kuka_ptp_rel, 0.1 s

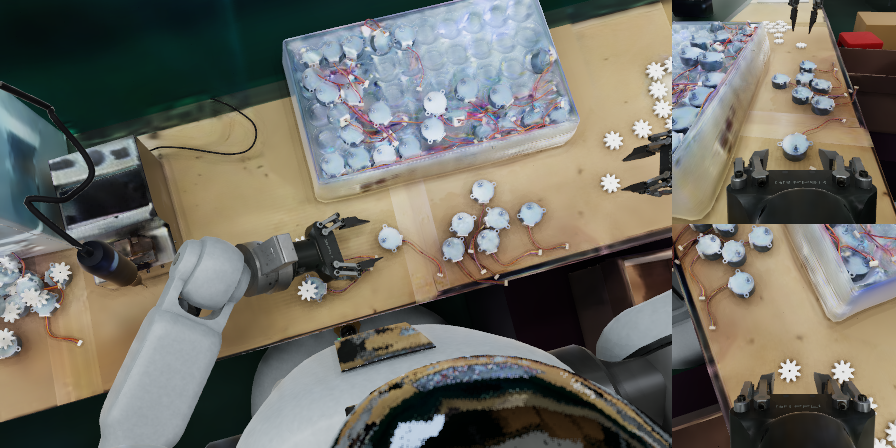R joints -94 -24 -6 99 45 12 -25, 243 -497 51, 12 27 -95, 93 -38 1, 48. L joints 81 -61 -3 -113 10 20 53, 245 -66 38, 7 -82 -57, -100 -8 -1, 61. Camera 97 34 1014, 19 -5 -98, -25 -97 0

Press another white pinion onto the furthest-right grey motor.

R: PTP_REL {A1 -0.87, A2 -0.48, A3 0.14, A4 -0.03, A5 0.42, A6 0.45, A7 0.36}
R: GRIP(49.0)
L: GRIP(62.0)
